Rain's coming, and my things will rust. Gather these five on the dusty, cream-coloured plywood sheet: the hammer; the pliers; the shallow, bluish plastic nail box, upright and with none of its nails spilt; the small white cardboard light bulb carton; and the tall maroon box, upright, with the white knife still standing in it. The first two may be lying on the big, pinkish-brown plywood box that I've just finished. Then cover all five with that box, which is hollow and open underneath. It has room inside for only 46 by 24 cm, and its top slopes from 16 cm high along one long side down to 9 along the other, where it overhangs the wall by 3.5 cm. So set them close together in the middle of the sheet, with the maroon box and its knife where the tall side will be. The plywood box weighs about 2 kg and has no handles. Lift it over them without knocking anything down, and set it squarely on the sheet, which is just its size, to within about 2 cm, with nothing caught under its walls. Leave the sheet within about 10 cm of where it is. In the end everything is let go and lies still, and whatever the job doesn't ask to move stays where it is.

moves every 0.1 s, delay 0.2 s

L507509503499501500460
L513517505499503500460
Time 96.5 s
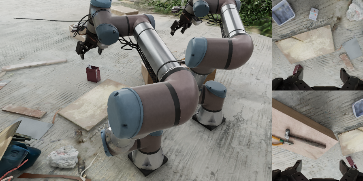C533 R563608581469588535420496441088 L444606490471588538421500439087

L528537511496508500460
L540553516494514499490
L551568520490521499469
L559577523487527498484
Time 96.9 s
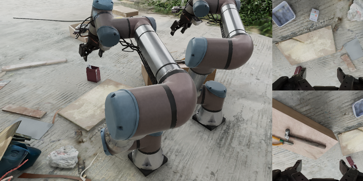C533 R563608581469588535420496441088 L447610492472588537419499441067

L563583524484533498500
L566586524482537498500
L567588525481538498500
L568589524481539498500
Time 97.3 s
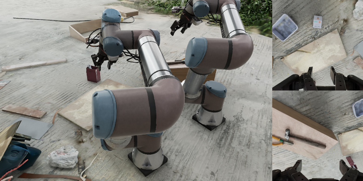C533 R563608581469588535420496441088 L460628497480592533409495459044

L567589524482536498500
L567590524483534498500
L566591523484533498500
L565591522484533498500
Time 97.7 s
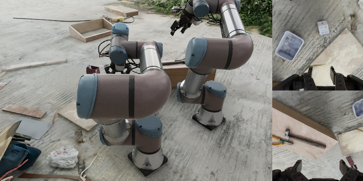C533 R563608581469588535420496441088 L476649503491597523401493491044

L560591520484533498500
L556590519484533498500
L543580514486528498500
L531570509489523499500
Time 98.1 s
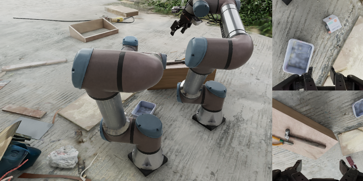C533 R563608581469588535420496441088 L492671509497599511402495519044

L519554505492516499500
L511540502495510500500
L506526501498505500500
L503515500
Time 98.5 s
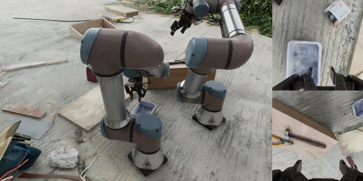C533 R563608581469588535420496441088 L500688512500600502408499539044

L502508500
L501504500
L501502500
hold
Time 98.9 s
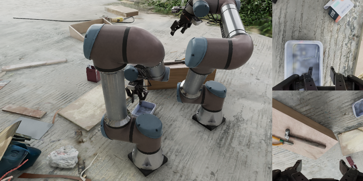C533 R563608581469588535420496441088 L501692512500600500409500541044

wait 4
L499504499
L499507499
L499510499
L499512499500501500500
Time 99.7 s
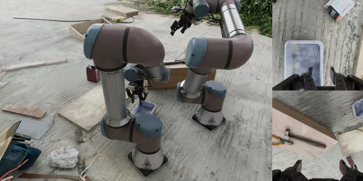C533 R563608581469588535420496441088 L502693512500600500409500542044

L499513500
L499514500
L499514500
L499514500
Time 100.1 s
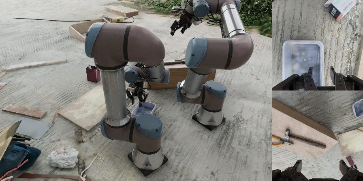C533 R563608581469588535420496441088 L501696512500600500409500542044

L499514500
L499514500
L499514500
L499513500
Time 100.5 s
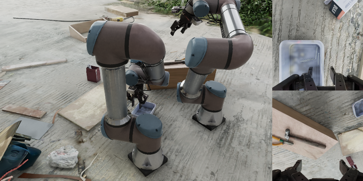C533 R563608581469588535420496441088 L501699512500600500409500543044

L499511500
L499510500
L499507500
L499505500
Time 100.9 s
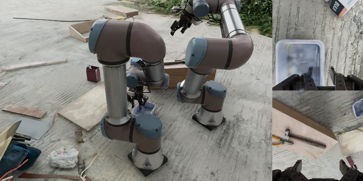C533 R563608581469588535420496441088 L501702512500600500410500543044

L499503500
hold
hold
hold
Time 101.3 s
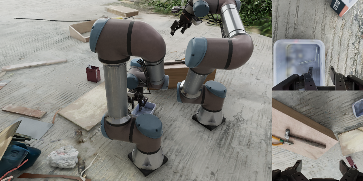C533 R563608581469588535420496441088 L501704512500600500410500543044

hold
R500508507499497499474 L500499500500500500460
R501516513498494498474 L500499500500500500460
R502534528495483495474 L500499500500500500460
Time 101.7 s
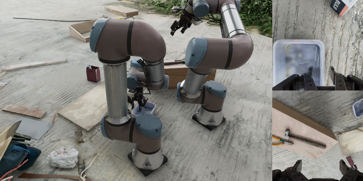C533 R563608581469588535420496441088 L501704512500600500409500542044

R502549540492472492490
R503564551490463490483 L500499500500500500468
R504572559489457488500 L500499500500500500483
R504578562487451487500 L500499500500500500494
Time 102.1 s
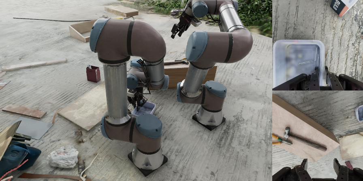C533 R564615586469591528427496432063 L501704512500600500409500542011

R505582564486447486500 L500499500500500500495
R505584561484442484500 L499489500500499500495
R505584557483438483500 L498478500
R505579549483437483500 L477467498500486500495
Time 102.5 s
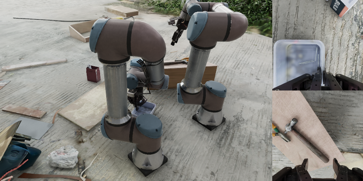C533 R565633601472596506458494409061 L501704512500600500409500542005

R505574541483438483500 L456459496500473500495
R504563527486449487500 L433461493500463500495
R503555516488460490500 L416466490500457500495
R502542507492474493500 L406473488500456500495
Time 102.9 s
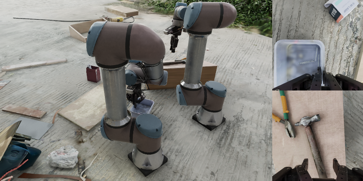C533 R566652613490598483506483402061 L496697512500600500406500534005

R501532502495485496500 L400479487500456500495
R501521500498492498500 L397484487500456500495
R500513500499496499500 L395488486500456499495
R500508499 L394490486500458499495
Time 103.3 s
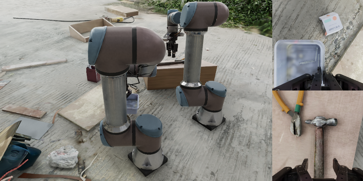C533 R567663616502597474530475408061 L475690509500600500400500498005

R500504499 L393492486500460499495
R500502499 L393494486500460500495
L392496486500460500495
L395500486500458500495
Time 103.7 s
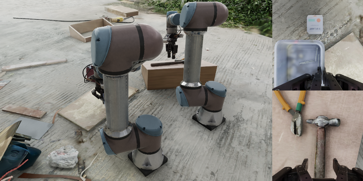C533 R567665616503596474532474409061 L450687506500600500407500463005

L398503487500456500495
L418511489500459500495
L436519491500464500495
L459522494500475500495
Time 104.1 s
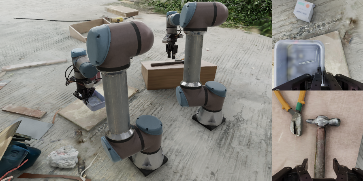C533 R567665616503596473532474409061 L424686503500600500425500434005

L476523497500484500495
L487517499500491500495
L494512500500496500495
L497507500
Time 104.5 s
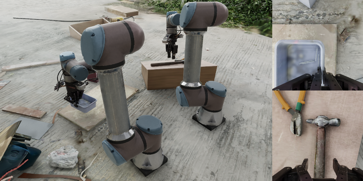C533 R567665616503596473532474409061 L412691502500600500443500418005

L499504500
L499502500
L500502500
hold
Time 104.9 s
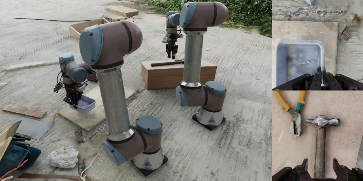C533 R567665616503596473532474409061 L411692502500600500445500416005

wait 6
R501503500500501500500 L500503500
R502506499 L499506500
R502509498500502499500 L499510500
R503512497500503499500 L499512500
R502513497500503499500 L499514500
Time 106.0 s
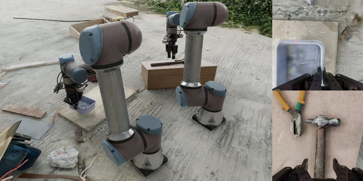C533 R567666616503596473532474409061 L411693501500600500445500416005

R502513497 L499514500
R502513497 L499514500
R502514497 L500513500
R502514496 L500511500
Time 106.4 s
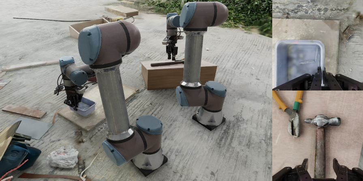C533 R567668615503596473530474408061 L411697502500600500445500416005

R501514496 L500510500
R501513496 L500507500
R501512497 L500504500
R501510497 L500502500
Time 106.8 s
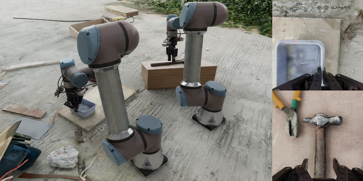C533 R567671614503596473529474408061 L411699501500600500445500416005

R501509498
R501507498
R501505499
R501503499
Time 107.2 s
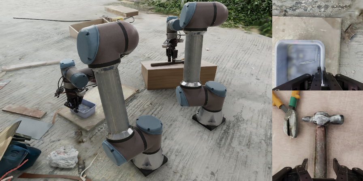C533 R568674614503596473529474408061 L411700502500600500445500416005

R501502500
R501502500
hold
hold
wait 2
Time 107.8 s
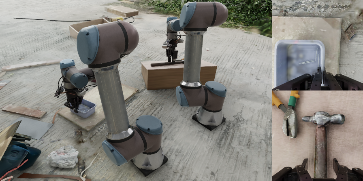C533 R568674614503596473529474408061 L411700502500600500445500416005

hold
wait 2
R499499500500500500460 L500500500500500500540
R499499500500500500460 L500500500500500500540
R499499500500500500460 L500500500500500500540
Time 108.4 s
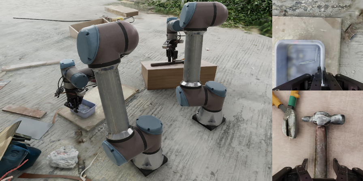C533 R568675613503596473529473408061 L411700502500600500445500416005

L500500500500500500540
R500499500500500500460 L500500500500500500540
R500499500500500500462 L500499500500500500532
R500499500500500500467 L500488500500500500518
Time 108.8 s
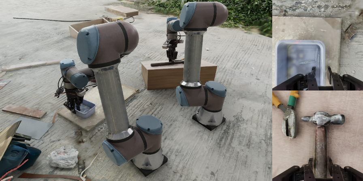C533 R568675613503596473529473408035 L411700502500600500445500416037

R500499501500500500467 L500477500500500500517
R498489503501500500467 L512458495500505500510
R497479506 L524442491501511500500
R476469499502497501490 L548446480501519500500
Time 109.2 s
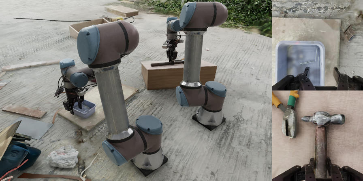C533 R568675613503596473529473408033 L411699501500600499445500416061

R454462493503494501490 L570454472501524500500
R430465482504492502490 L587470464500526500500
R412471473504490502490 L597482459500527500500
R402479466504490502490 L601493456500527500500
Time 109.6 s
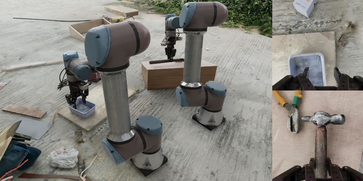C533 R563669613504597474531474408033 L421686497500600500435500424062

R396486461504490502490 L603499455500526500500
R393491458505489502490 L600508456500527501500
R392494457505488503490 L597515457501528501500
R391498456506487503490 L576525466501525501500
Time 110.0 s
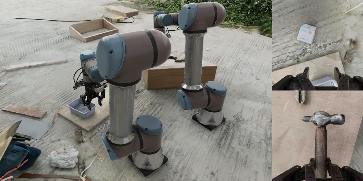C533 R540663606504597478539478411033 L446683487501600500419500441062

R391499456506486503490 L557533474501521500500
R391499456506485503490 L535533484500514500500
R391499456507485503490 L519529491500509500500
R390500456507485503490 L510520496500505500500
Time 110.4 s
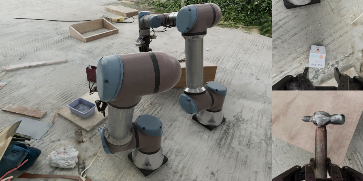C533 R514662596504598483549483414033 L465688478500600500409500459062

R390500455507485503490 L505512498
R391503456507485503490 L502507499
R391506456506485503490 L501503500
R393516456506485503490
